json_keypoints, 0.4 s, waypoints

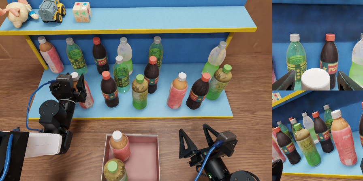R 235 -197 206, 95 31 0, 30 -90 -32, 93. L 453 203 211, 99 -10 9, -10 -99 0, 50. Camera 24 -21 741, 56 0 -83, -2 -100 -1
{"right": {"points": [121.4, -234.5, 206.7, 218.6, -146.1, 224.8, 252.1, -247.8, 188.2]}, "left": {"points": [333.9, 215.4, 200.1, 449.2, 168.4, 211.4, 456.3, 238.4, 211.4]}}

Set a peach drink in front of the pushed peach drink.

{"right": {"points": [121.4, -234.5, 206.7, 218.6, -146.1, 224.9, 252.1, -247.9, 188.3]}, "left": {"points": [334.8, 215.3, 199.6, 450.2, 170.0, 210.9, 457.0, 236.6, 210.9]}}
